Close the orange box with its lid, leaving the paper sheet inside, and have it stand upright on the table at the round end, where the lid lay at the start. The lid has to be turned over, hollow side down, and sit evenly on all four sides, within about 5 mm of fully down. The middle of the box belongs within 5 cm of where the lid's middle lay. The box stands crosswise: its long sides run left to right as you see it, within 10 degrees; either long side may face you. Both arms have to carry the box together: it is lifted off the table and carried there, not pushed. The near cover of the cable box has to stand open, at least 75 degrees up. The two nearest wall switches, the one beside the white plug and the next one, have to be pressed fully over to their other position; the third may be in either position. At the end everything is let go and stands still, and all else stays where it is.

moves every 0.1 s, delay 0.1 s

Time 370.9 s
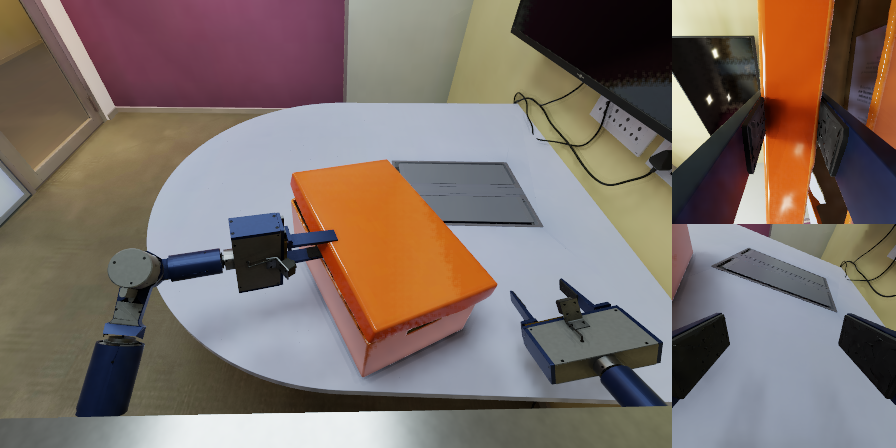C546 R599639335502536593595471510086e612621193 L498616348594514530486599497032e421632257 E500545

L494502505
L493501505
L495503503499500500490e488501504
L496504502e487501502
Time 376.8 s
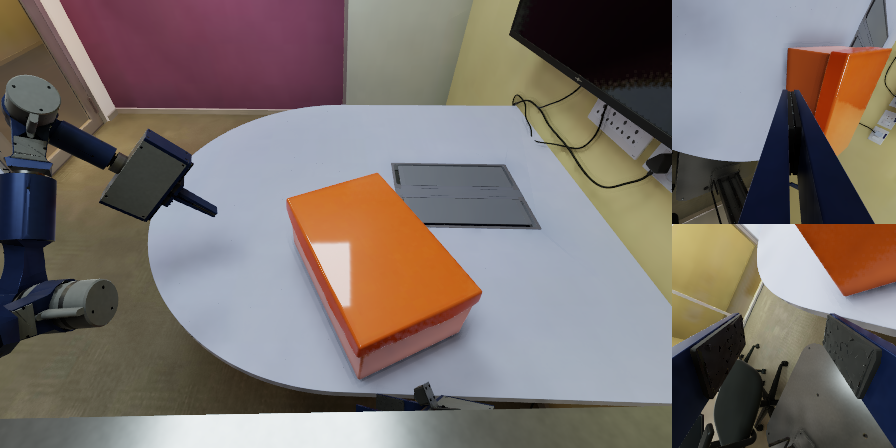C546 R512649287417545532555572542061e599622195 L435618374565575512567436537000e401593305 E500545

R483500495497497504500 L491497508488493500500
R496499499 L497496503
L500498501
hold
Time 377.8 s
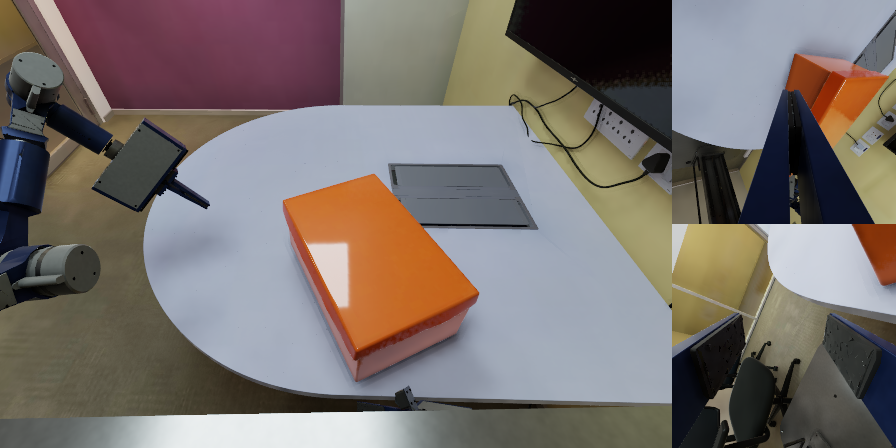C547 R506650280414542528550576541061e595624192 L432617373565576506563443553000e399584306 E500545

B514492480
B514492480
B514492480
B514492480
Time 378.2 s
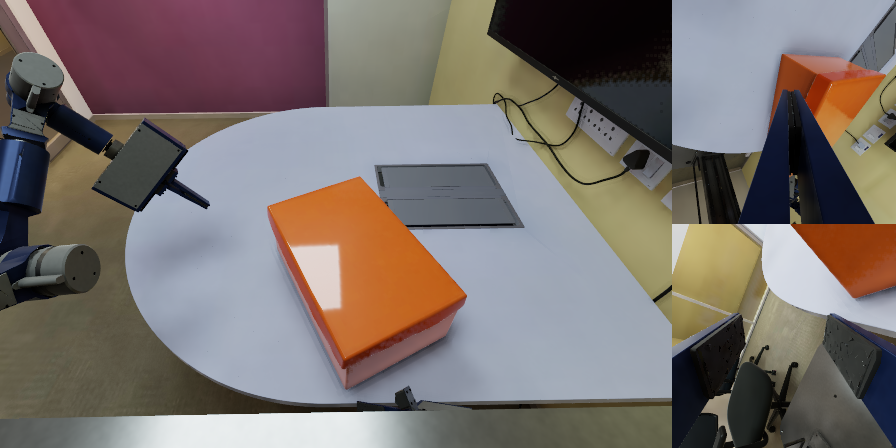C546 R505651284414542528550576541061e594625196 L431618376565576506562443553000e398584309 E500545

B515492480
B515492480
B515492480
B514492480
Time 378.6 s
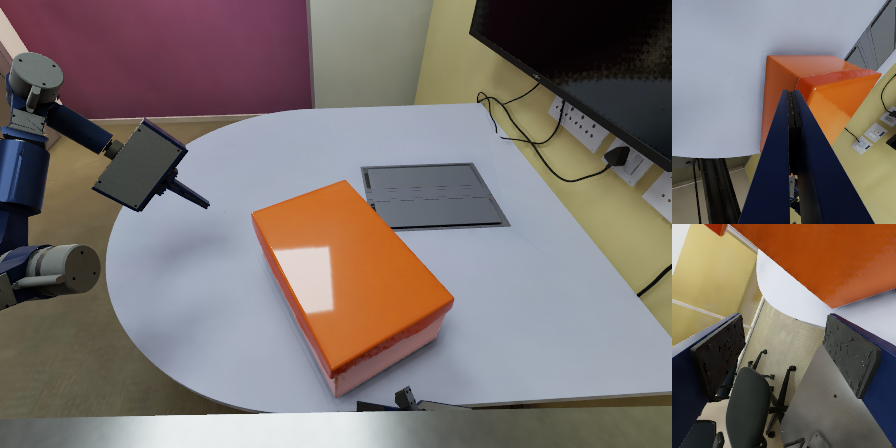C547 R508651283413542528550576541061e597625195 L433619375565576506562443553000e401585308 E500545

B514492481
B514492481
B514492481
B515492480
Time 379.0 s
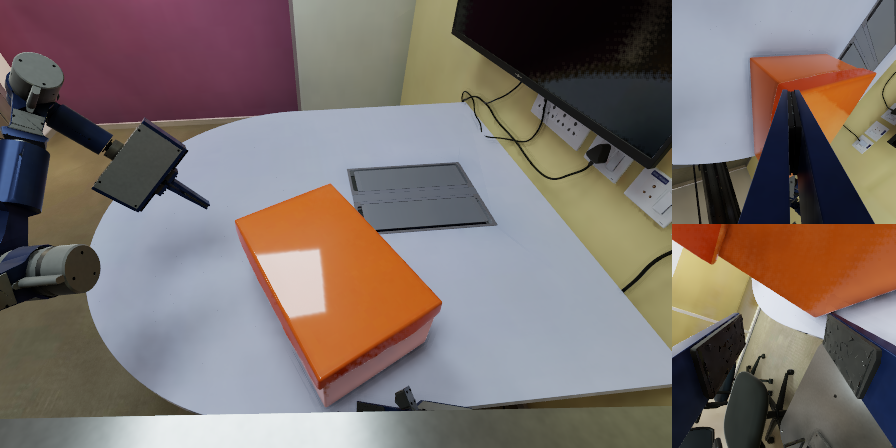C546 R505650284413542527550576541061e594624196 L430617376565576506562443553000e398584309 E500545

B515492480
B515492480
B514492480
B514492480
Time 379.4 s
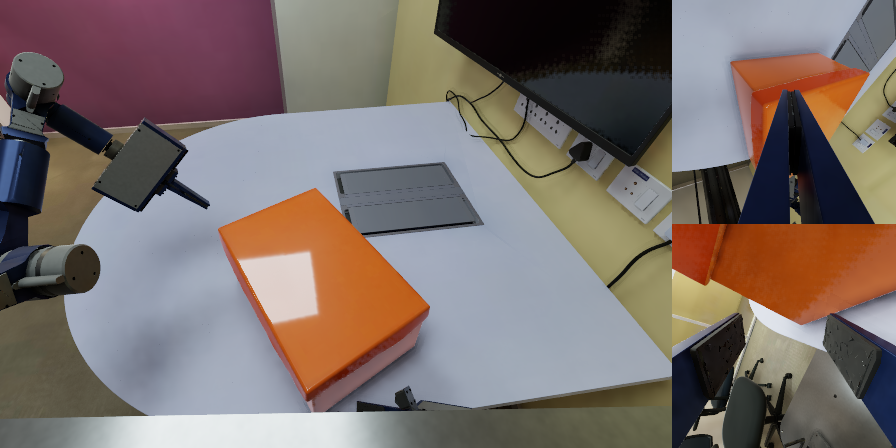C546 R506650285413542526549576542061e596624199 L430618376565576507561443554000e398584309 E500545

B514492480
B514492480
B515492481
B515492481
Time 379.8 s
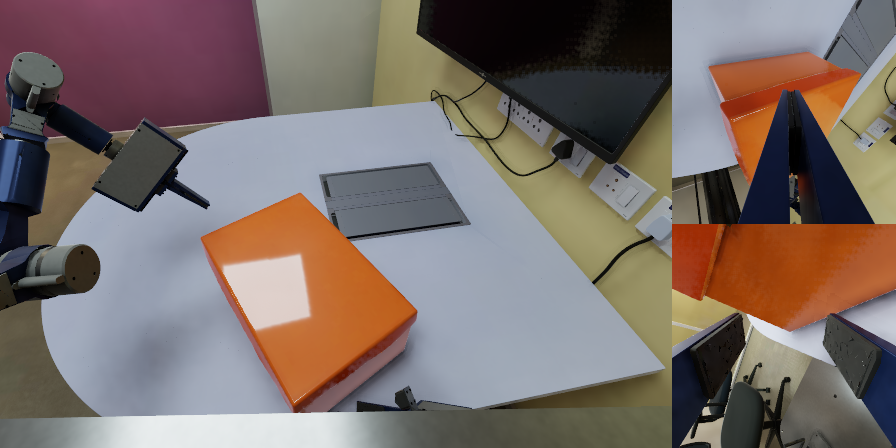C546 R506650285413542528550576541061e595624197 L432617377565576506562443553000e399584310 E500545

B515492481
B514492480
B514492480
B514492480
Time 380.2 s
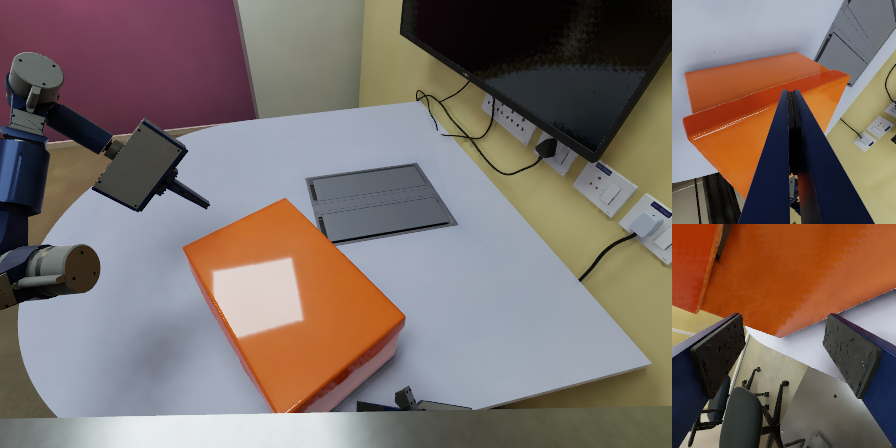C546 R506653282413542527550576541061e596627194 L431620373565576506562443553000e399586306 E500545

B515492480
B511494486
B507496492
hold
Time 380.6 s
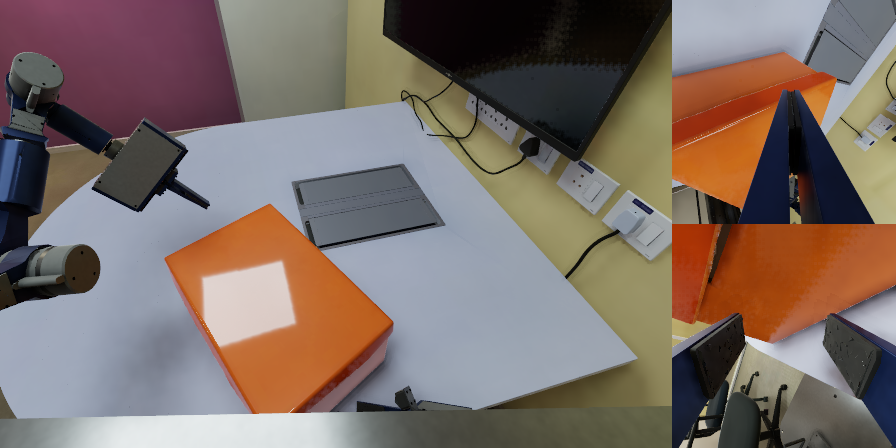C546 R506650286413542526549576542061e596624200 L430617377565576507561443554000e398584310 E500545

hold
hold
hold
R500499501 L500509500
R499499502 L500518500
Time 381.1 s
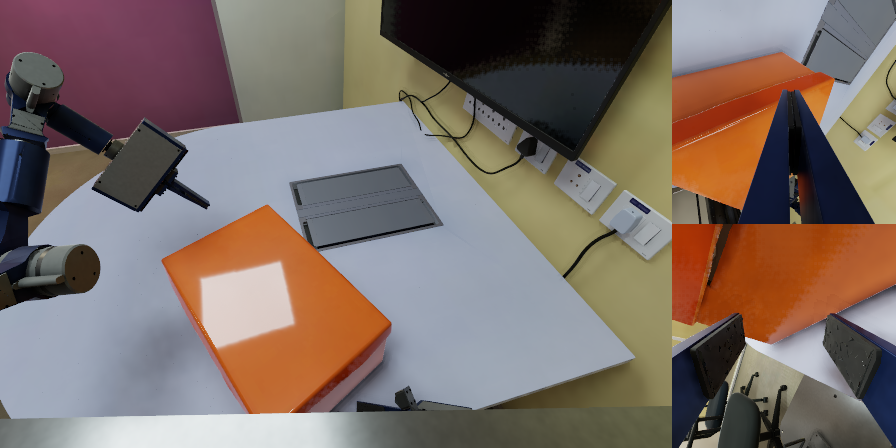C546 R506650286413542526549576542061e596624200 L430618377565576507561442554000e398585309 E500545

R499499503 L500529499
R499499504 L500536499
R498500504 L500539498
R497499505 L500539499
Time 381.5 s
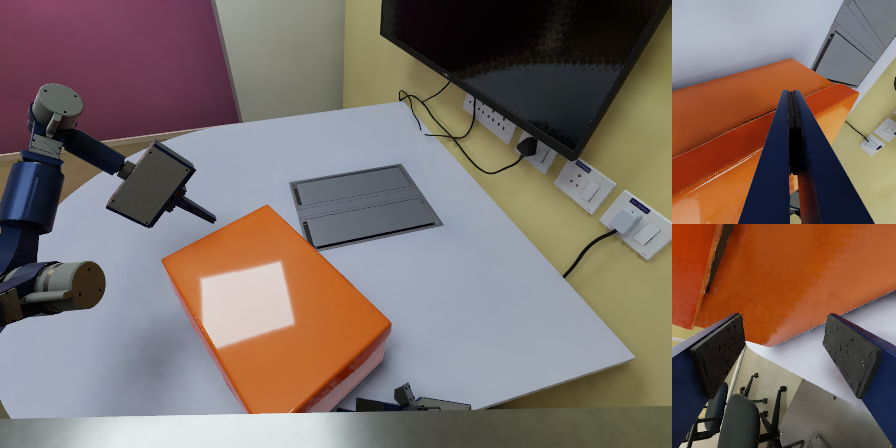C546 R505650288413542526549576542061e596625201 L430631377565576507561442554000e398590307 E500545

R497499505 L501534497
R496499506 L503528495500500499500
R495499507 L506517492
R494499508 L508507490
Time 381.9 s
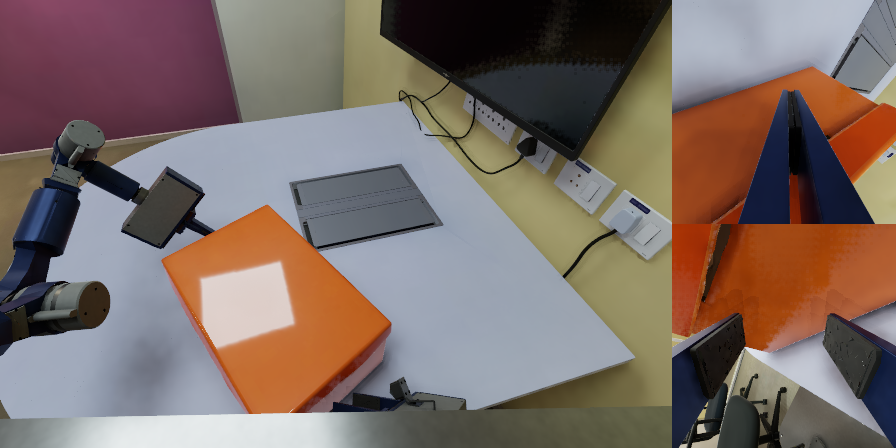C546 R504650290413542526549576542061e594626203 L431644375565576507561442554000e399596303 E500545

R494499507 L508503491
R495499506 L506501492
R497499504 L503500496
hold
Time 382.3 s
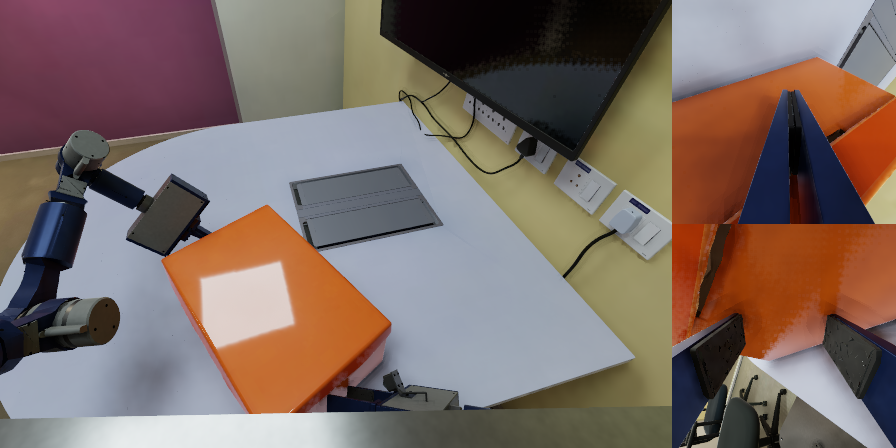C546 R501650293413542526549576542061e591627206 L434646372565575507561442553000e401601301 E500545

hold
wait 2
R499500501 L501499498
R498500502 L502499497
R498499503 L502500497
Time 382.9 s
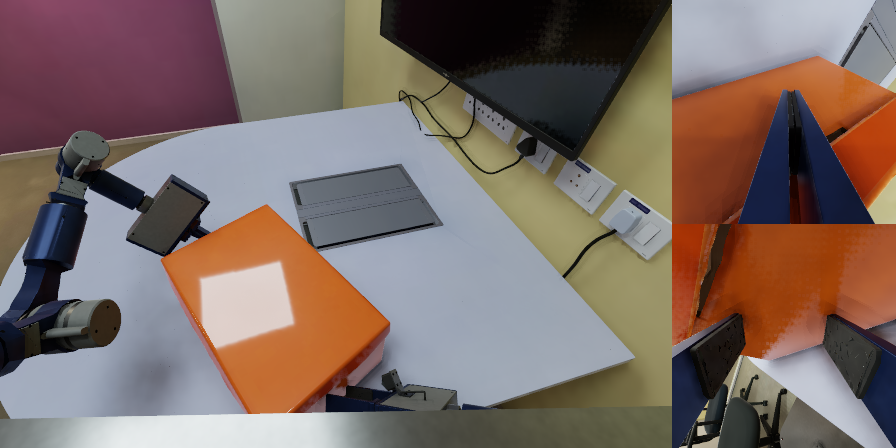C546 R501650293413542526549576542060e591628206 L434646372565576508561442553000e401602300 E500545

R499496503 L503497497
R499493502 L503494497
R498487502 L503488497
R499482503 L502482497
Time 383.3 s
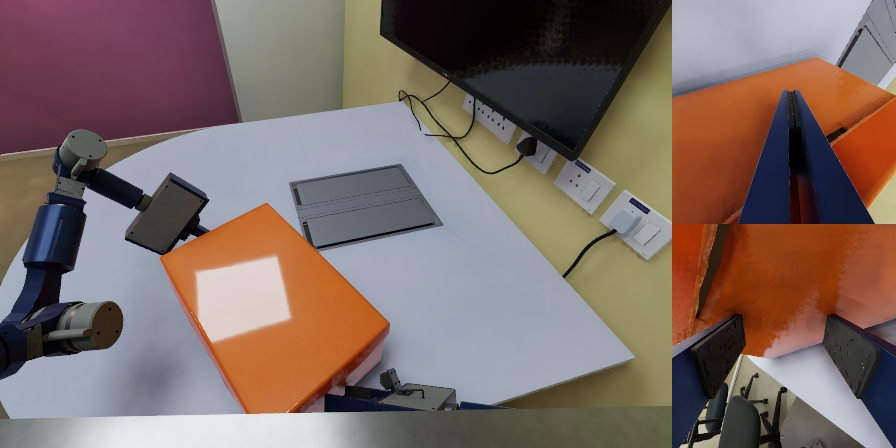C546 R501649293413543525550576542060e590628208 L434644372564576509561442554000e402602300 E500545

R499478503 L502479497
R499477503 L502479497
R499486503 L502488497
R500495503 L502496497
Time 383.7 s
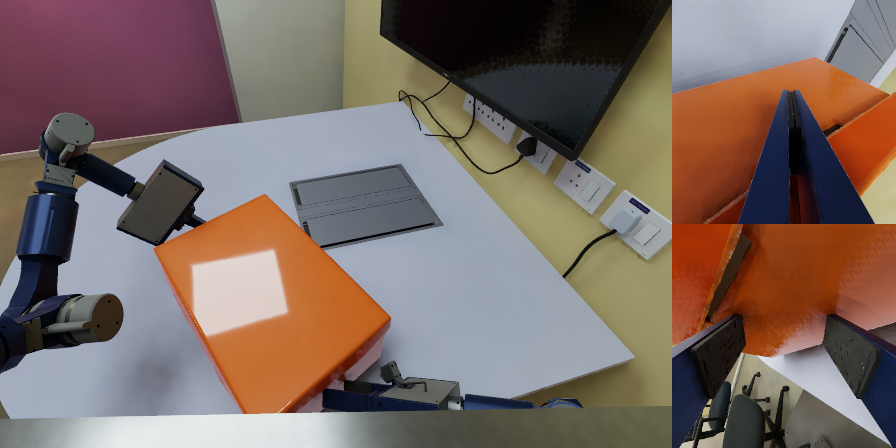C546 R500642293413543524550576542060e588629209 L434636372564576510561442554000e402600301 E500545

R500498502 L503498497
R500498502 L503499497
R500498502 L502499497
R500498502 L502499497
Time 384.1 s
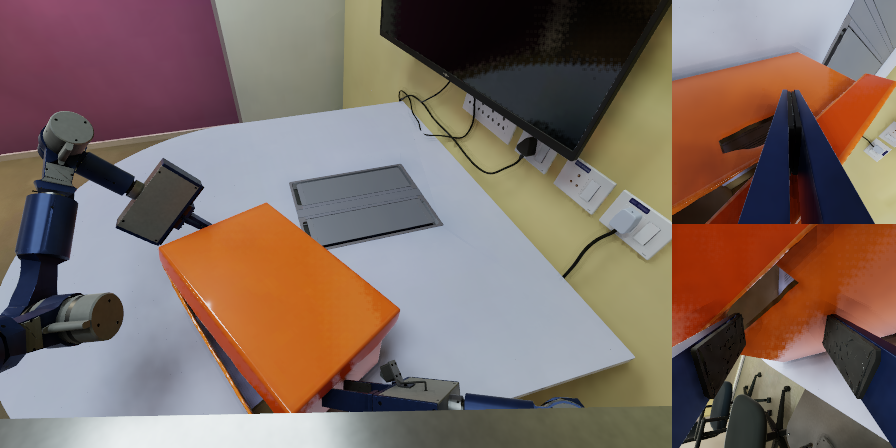C546 R500641292413543524549577541060e588629210 L434636372564576510560442554000e402600302 E500545

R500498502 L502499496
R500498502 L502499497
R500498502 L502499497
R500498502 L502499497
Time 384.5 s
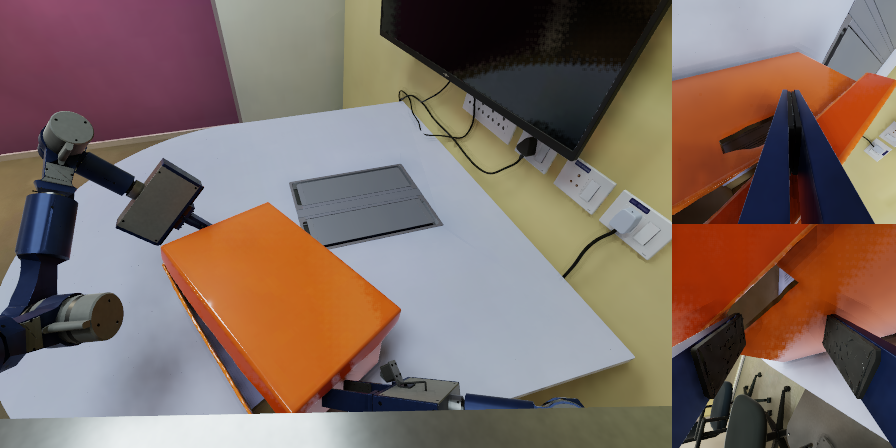C546 R500641292413543524549577541060e588629209 L434636372564576510560442554000e402600302 E500545

R500498503 L502499497
R500498503 L503499497
R500498502 L503499497
R500497502 L502499497
R500498502 L501499498
R501498501 L501499499
R501498500 L500499500
R500499499 L499499501
R499499499 L498500502
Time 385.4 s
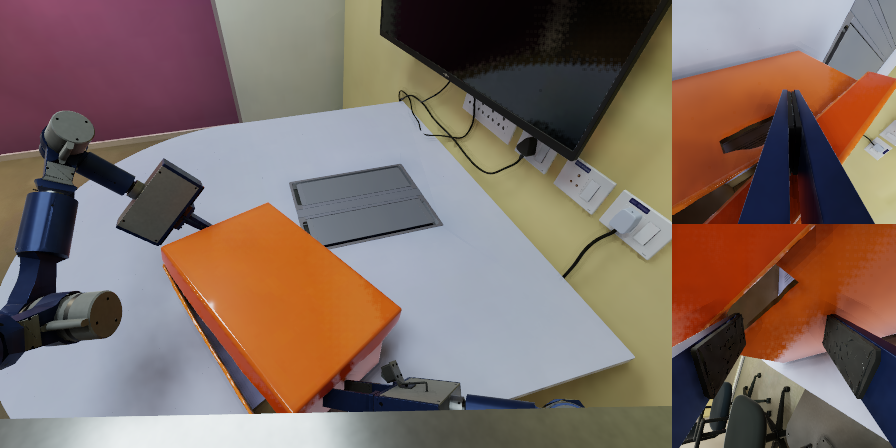C546 R500641292413543525550576541060e588629209 L434636372565576509561442554000e402599302 E500545

R499500498 L498500503
R498504497 L497502504
R498508497 L496505504
R499508496 L495507504
